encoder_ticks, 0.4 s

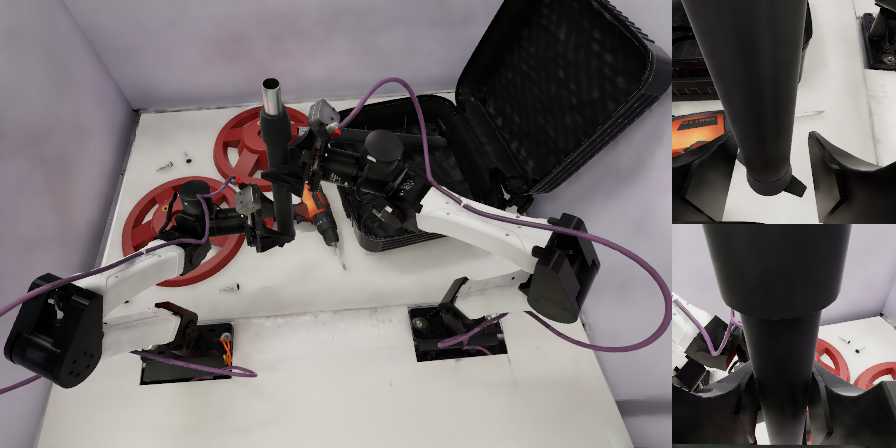R joints 49 71 53 29 -27 6, 209 59 366, 23 96 17, 97 -23 -2, 35. L joints -26 65 23 28 57 13, 204 58 166, 12 -98 -13, -99 -12 0, 58. Camera -200 -33 870, 49 -2 -87, -7 -100 -2
2600,2853,2655,2377,1743,2120,35,1754,2792,2310,2362,2693,2193,58

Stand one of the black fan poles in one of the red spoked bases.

2600,2853,2655,2377,1743,2120,0,1724,2822,2328,2415,2658,2180,58
